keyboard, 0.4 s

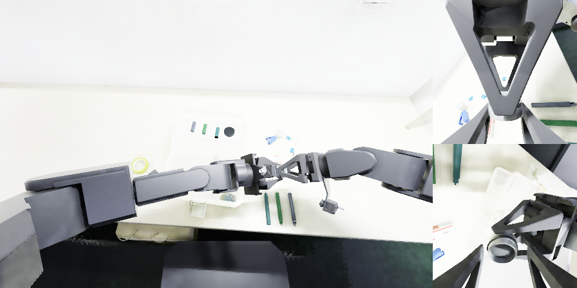R 174 472 201, -75 65 15, -66 -68 -32, 51. L 159 492 205, 93 31 20, 9 34 -94, 35. Base. Camera 645, -1 86 52, 100 1 0

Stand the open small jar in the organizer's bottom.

R> a1 f2 x4 L> x12
